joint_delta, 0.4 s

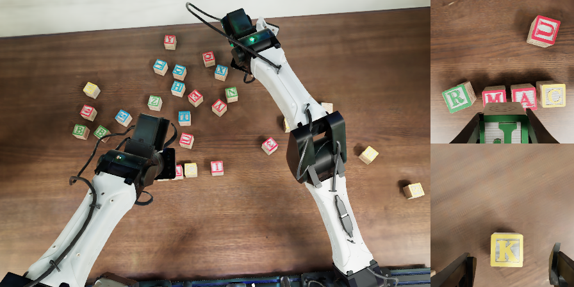R joints 21 150 142 -62 21 44, 569 -99 67, 43 -22 -88, -44 -90 1, 59. L joints -20 80 54 -43 -7 -17, 296 162 111, 36 0 -93, -1 -100 0, 30. Camera 47 15 902, 34 2 -94, -5 -100 -4

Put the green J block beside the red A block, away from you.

R500500500500500500499 L467469474506476457470
